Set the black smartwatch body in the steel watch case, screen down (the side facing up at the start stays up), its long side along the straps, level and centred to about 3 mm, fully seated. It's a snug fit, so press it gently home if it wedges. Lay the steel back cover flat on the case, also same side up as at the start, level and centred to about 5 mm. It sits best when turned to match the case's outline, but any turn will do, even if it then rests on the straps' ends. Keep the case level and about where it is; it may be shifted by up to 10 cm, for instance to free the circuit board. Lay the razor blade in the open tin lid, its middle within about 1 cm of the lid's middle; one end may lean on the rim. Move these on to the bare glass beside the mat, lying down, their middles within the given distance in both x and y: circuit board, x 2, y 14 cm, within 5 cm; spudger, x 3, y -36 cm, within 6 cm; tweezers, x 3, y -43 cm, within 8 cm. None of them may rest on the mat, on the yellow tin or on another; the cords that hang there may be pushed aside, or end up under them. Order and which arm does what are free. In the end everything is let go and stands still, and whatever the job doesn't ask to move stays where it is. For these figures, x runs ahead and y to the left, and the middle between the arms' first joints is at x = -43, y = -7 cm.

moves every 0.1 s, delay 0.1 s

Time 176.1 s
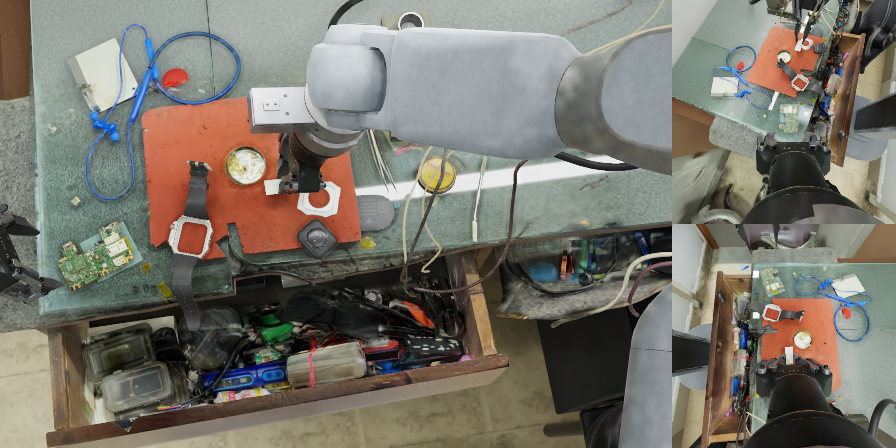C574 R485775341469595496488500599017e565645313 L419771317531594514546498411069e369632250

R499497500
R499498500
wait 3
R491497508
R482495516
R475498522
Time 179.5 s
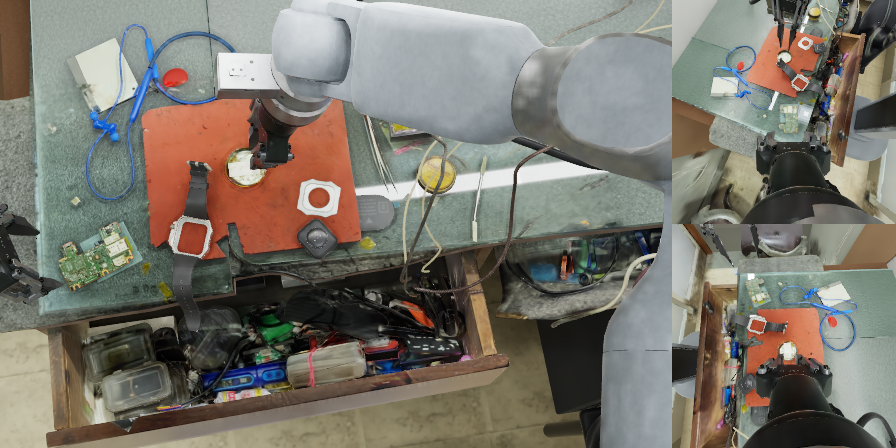C574 R479771349469595498496501600026e563650313 L419771317531594514546498411069e369632250

R528486502500531501500
R531493496499533501500
R529494495499533501500
R528493495499532500500e526492490
R531493497499532500500e522492490
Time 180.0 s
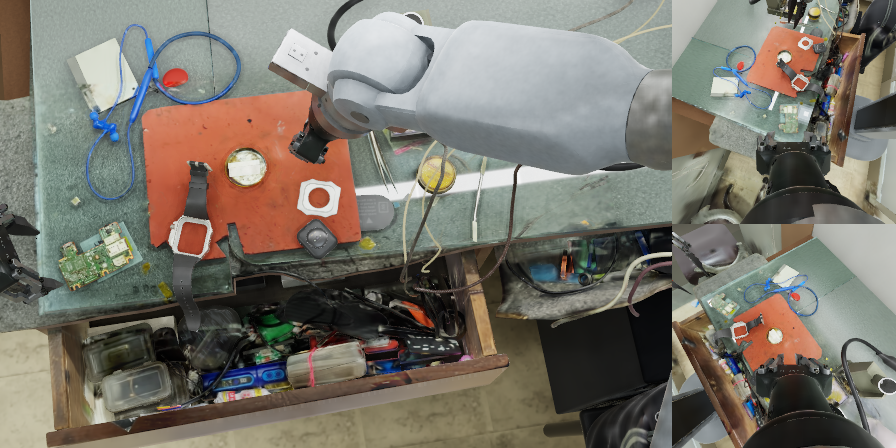C574 R494766350474595519560500580026e582649308 L419771317531594514546498411069e369632250

R530494501500533500500
R531497501500533500500
R523502501500530501500
R519509501500527500500e502505500
R512510501499519500500e497505502
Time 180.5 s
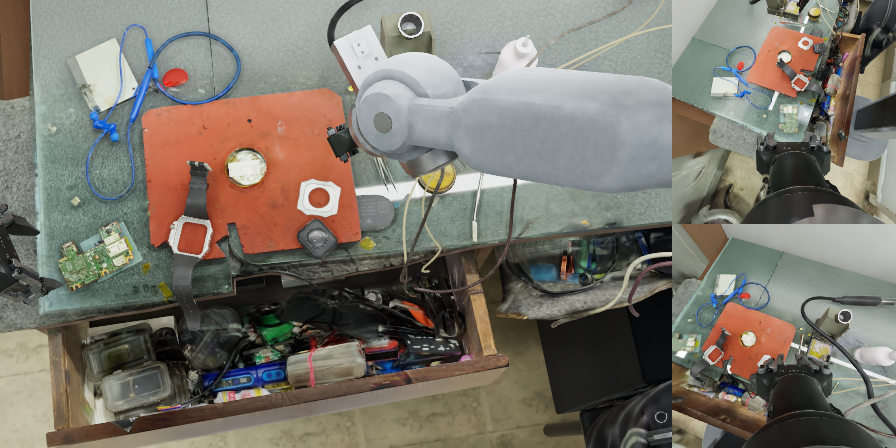C574 R506767352489595530593500536026e589649306 L419771317531594514546498411069e369632250

R507508501499512500500
R503505502500506500500
hold
hold
hold
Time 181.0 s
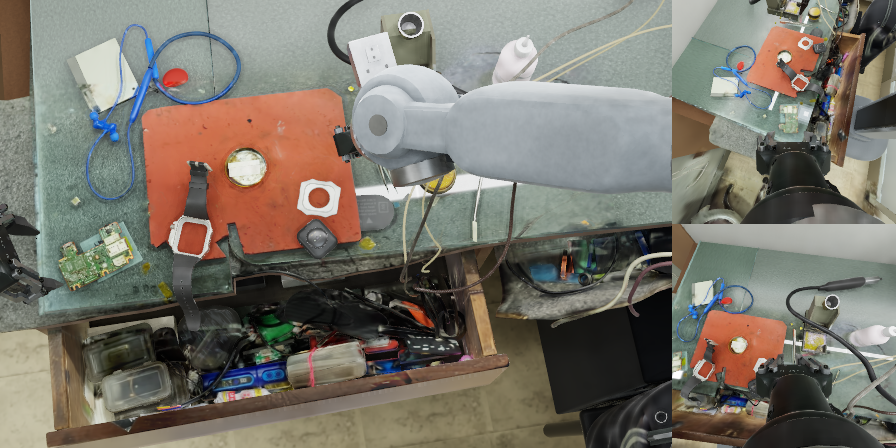C574 R507769353491595530596500529026e588651306 L419771317531594514546498411069e369632250

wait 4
R503511503500501501495
R507522506500502501495
R511529507
R510528508
R506521507
R504515505
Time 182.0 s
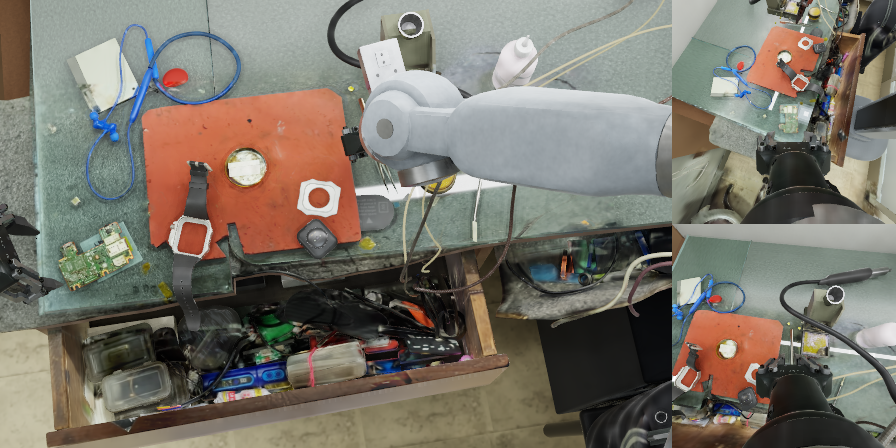C574 R510780356491595531596501527021e587656307 L419771317531594514546498411069e369632250

R501509503e499510500
R501507502e500509500
R501504500
hold
R501500500500500500479
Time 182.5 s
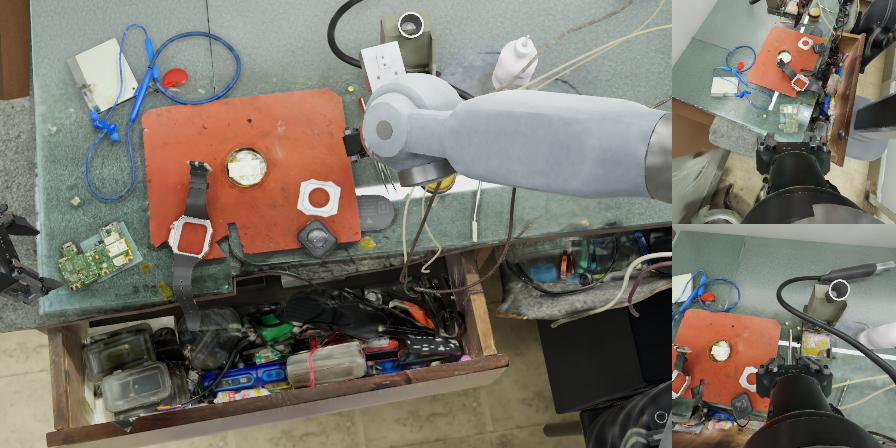C574 R510783357491595531596501527016e586659307 L419771317531594514546498411069e369632250

R501500500500500500479
R501500500500500499489
R500500500500500500491
R500500500500500500491
R501500500500501500491
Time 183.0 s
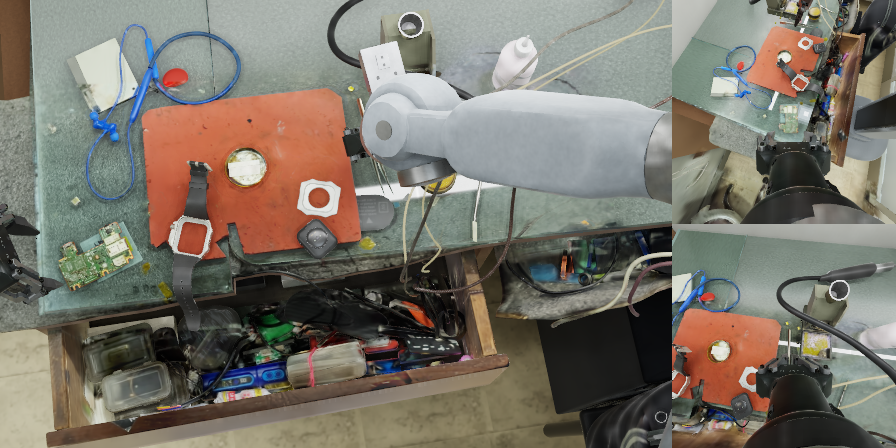C574 R510783357491595531596501527010e586659307 L419771317531594514546498411069e369632250

R498490499
R495479499
R493475501
R495478501
R498488500
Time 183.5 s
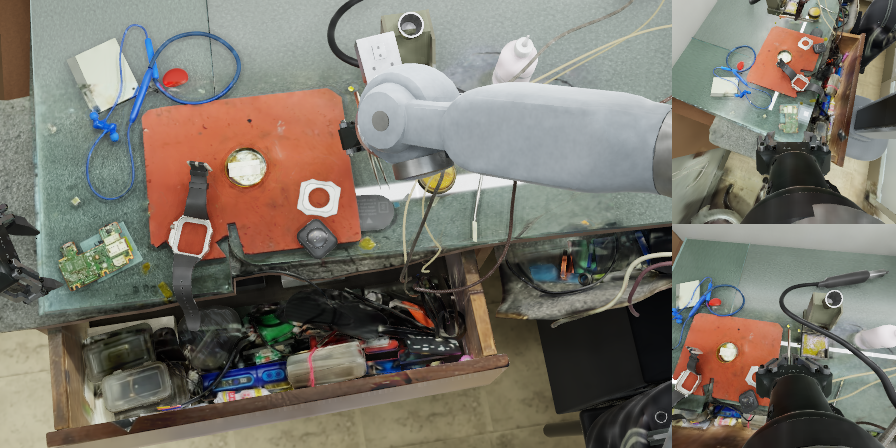C574 R508775357491595531597501526010e587656307 L419771317531594514546498411069e369632250

R499495501
hold
hold
R500491491
R500484482
R497471467500501500491
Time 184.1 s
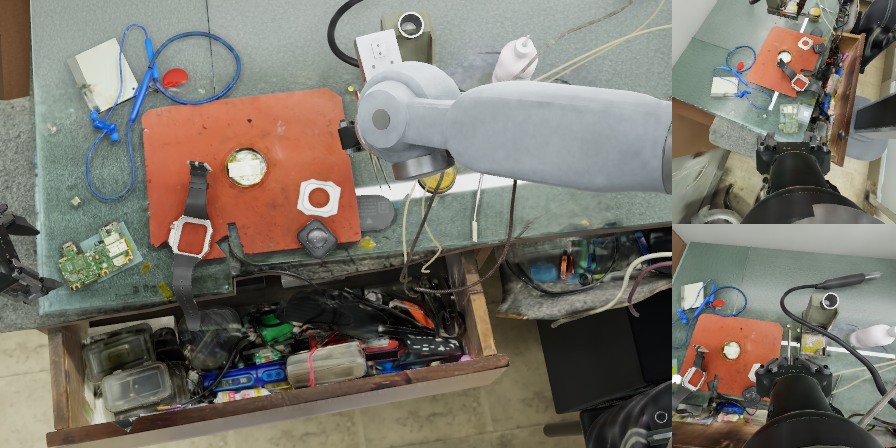C574 R509770352492595531597500525010e591653305 L419771317531594514546498411069e369632250

R496462456
R493456450500501501491e524492485
R495457449e524498485
R496458447500501502491
R500457448500502501491
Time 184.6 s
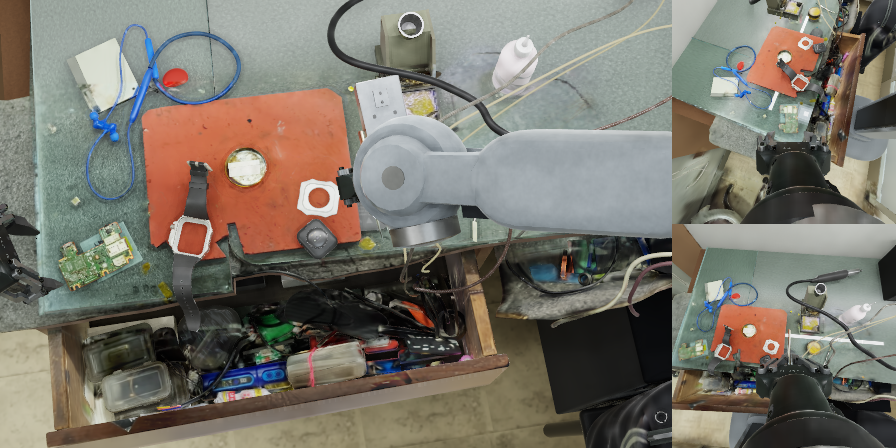C574 R509749327494595530598500520010e604648296 L419771317531594514546498411069e370631252

R522464462 L514496502500507500500
R542473474501501501491e549502457 L527491505500514500500
R559485487501504500491e557513444 L547484510500523500496
R560493494 L558481512500529500500
R564503500 L565481515501532500493
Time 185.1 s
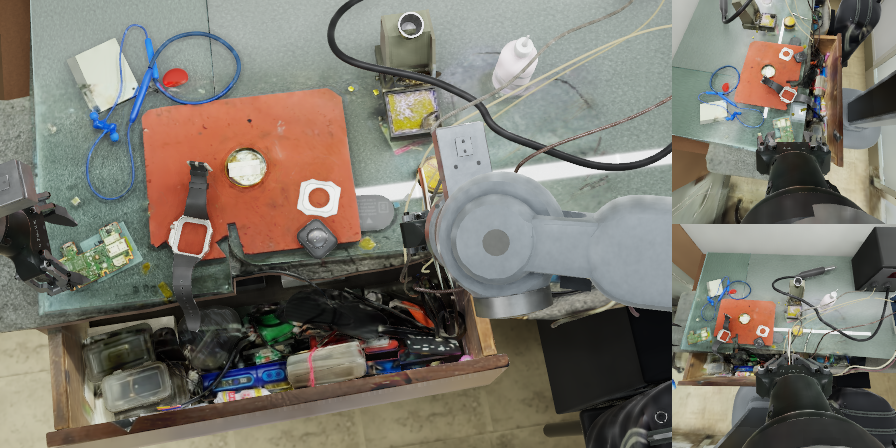C574 R533740319494595532598500519010e623649274 L439764319534594501510497401066e381629263

R564508503500503501491 L564484515501531500495e536500538
R563517505499503500491 L565493514500531500493e539510540
R561524507500501500491 L567500515500532499495
R555535511 L567506515501532500493
R550544513498501500491 L565509517501530500495
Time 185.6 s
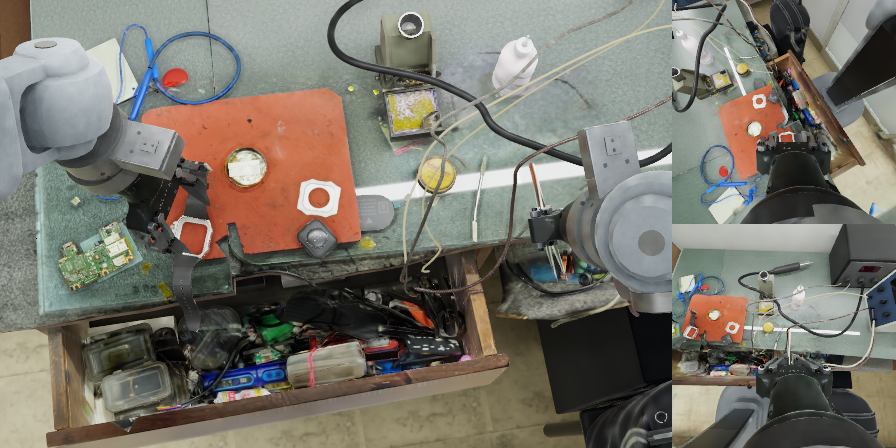C574 R560749323493594533598500519010e635655252 L468762323530594483457497410058e401632282

R536552518 L561513514501528500495e551533531
R527557522499501499491 L555515514501527500500e545540525
R515550524 L541514508500519499500
R511541525499500499491e490509531 L528513506501512499500
R503529529e488510532 L509508504501505500500
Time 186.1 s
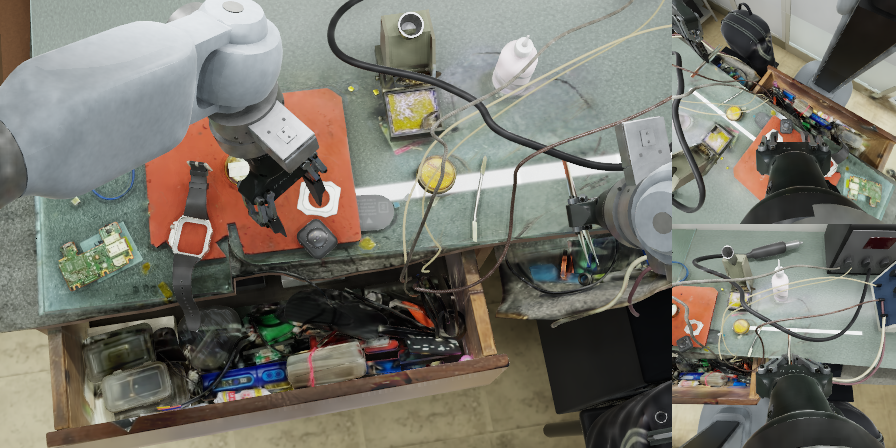C574 R570774336493595532598500519010e633657259 L491770327520594472424497435053e422645294

R500522531 L504503501e494515500
R498515526 Le489515499
R499513518 L502499500
R500512509 L502499501
R500511505
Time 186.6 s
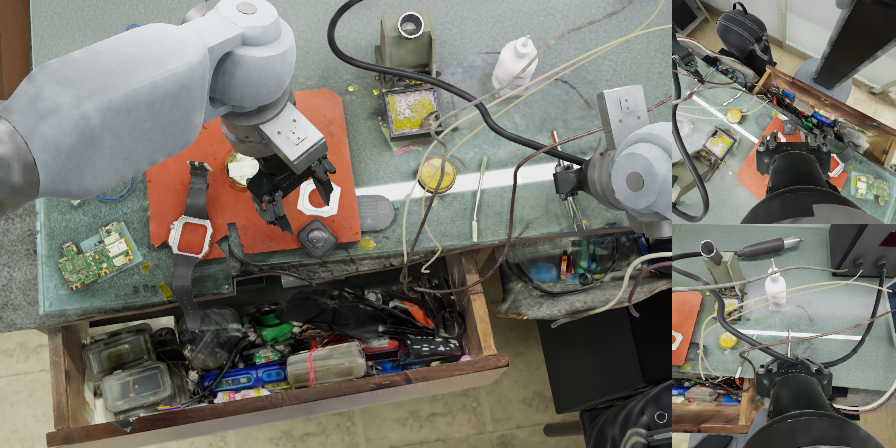C574 R569780346493595532598500519010e628660268 L491770327520594472424497436053e422649295

R501507501499500500514 Le495509499
R501504500499500500511e498497505 Le495509499
R501502500500500500509
hold
hold
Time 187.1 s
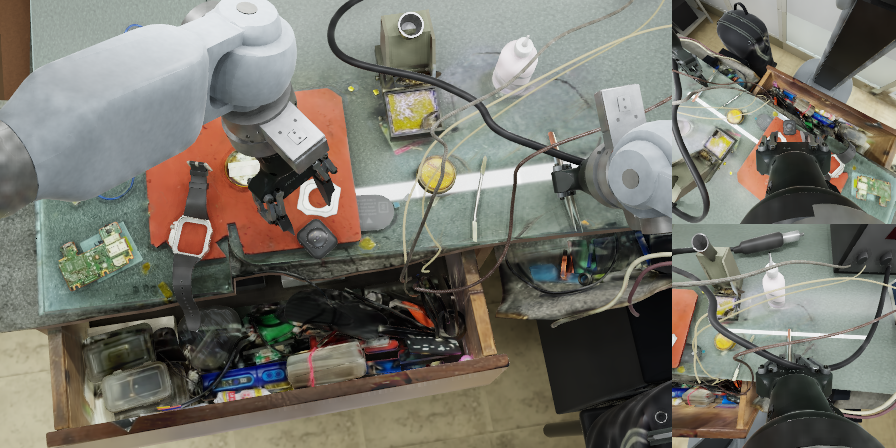C574 R570782346493595531598501519019e627660270 L492770327520594473423498436053e421650294

hold
hold
R501486495502501500500
R503472489503502500500
R510461473505503501500
